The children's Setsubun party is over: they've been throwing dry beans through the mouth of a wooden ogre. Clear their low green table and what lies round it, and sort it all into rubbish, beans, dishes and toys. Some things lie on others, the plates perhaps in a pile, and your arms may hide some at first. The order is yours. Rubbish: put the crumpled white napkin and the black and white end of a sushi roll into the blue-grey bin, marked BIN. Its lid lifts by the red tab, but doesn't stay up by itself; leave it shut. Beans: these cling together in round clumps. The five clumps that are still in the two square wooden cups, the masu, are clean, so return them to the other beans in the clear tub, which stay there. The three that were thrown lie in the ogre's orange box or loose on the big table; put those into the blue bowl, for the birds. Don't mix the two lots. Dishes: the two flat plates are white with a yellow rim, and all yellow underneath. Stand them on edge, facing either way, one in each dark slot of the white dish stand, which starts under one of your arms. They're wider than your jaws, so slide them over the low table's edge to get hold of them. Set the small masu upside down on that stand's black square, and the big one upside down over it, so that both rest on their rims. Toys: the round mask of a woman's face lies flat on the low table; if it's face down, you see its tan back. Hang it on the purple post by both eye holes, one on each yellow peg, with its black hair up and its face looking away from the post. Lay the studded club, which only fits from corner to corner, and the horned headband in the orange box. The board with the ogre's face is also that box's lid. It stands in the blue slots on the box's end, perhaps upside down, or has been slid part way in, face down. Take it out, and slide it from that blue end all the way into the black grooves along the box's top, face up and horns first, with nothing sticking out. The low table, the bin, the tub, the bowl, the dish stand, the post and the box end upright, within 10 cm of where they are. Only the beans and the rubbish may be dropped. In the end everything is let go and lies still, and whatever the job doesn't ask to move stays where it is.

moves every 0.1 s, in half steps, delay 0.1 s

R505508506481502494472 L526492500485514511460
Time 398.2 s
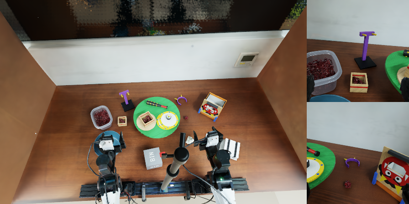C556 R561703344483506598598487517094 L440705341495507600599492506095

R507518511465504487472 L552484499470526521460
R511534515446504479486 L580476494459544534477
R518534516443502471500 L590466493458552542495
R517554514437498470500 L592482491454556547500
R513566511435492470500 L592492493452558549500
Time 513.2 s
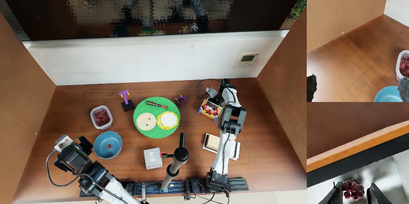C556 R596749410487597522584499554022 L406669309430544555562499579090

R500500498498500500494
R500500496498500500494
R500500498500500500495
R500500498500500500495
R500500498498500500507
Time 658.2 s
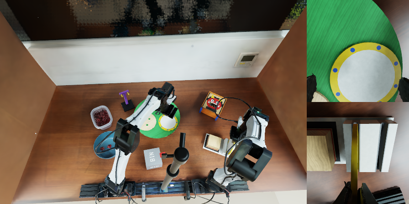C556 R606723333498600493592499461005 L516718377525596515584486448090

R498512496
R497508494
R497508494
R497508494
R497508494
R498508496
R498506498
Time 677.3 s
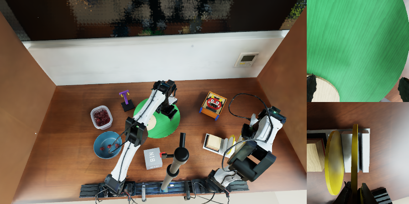C556 R616714332498600501591502459005 L513720373511599493580486442091

R501500486492496499495
R501500488492498499495
R501500488492498499495
R501500488494500499495
R503500492
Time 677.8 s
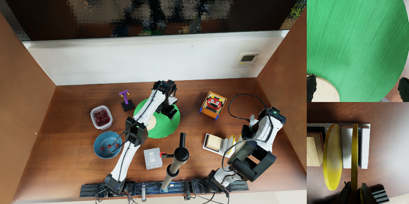C556 R616714331498600499593502462005 L513720373511599493580486442091

R502500496
hold
hold
hold
hold
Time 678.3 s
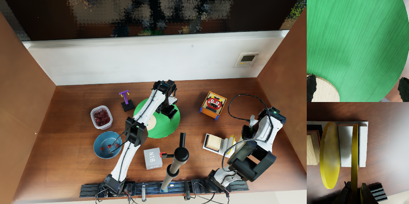C556 R616714330499600497593500462005 L513720373511599493580486442091

hold
R495508494498500502495
R491516491496500502495
R491522491
R495524492496500500495
R500522498
R502522502
R505518506
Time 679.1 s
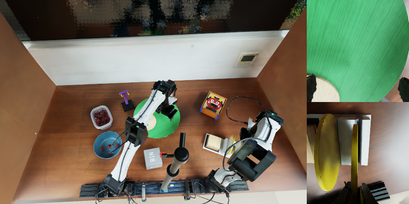C556 R615718328497600494593501462005 L513720373511599493580486442091

R507518509504500496495
R507518509
R507516509
R507516509
R507516509
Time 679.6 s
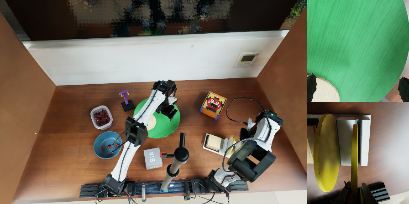C556 R615718328497600494593500462005 L513720373511599493580486442091

R507516509
R507518509
R507518509
R507516509
R507518509
R507516509
R507516509
R507516509
R507518509
R509506513504500496495
R514496517505500493495
R514488517505500493495
R514482517505502493495
R511480513504502496495
R507478509502502498495
R505482510
R507486511
R509488513506500495495
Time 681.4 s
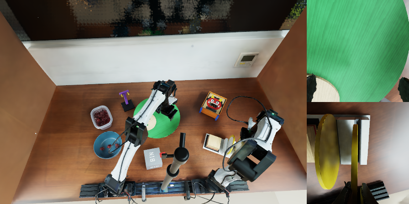C556 R615717328497600494593500462005 L513720373511599493580486442091

R509488513506500495495
R507488511506500495495
R507488511506500495495
R507490509
R505492508
R500494504
R500496502
